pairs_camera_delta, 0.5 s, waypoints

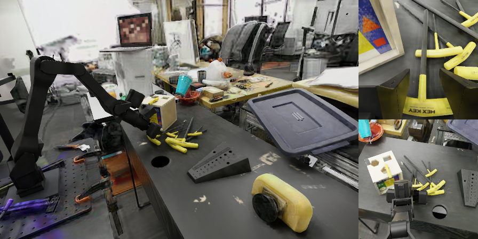R -100 54 896, 64 42 64, 57 30 -76, 39. Camera 464, -8 -90 -43

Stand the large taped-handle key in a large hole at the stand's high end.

position x=+20 y=+11 z=+20 grip=-8
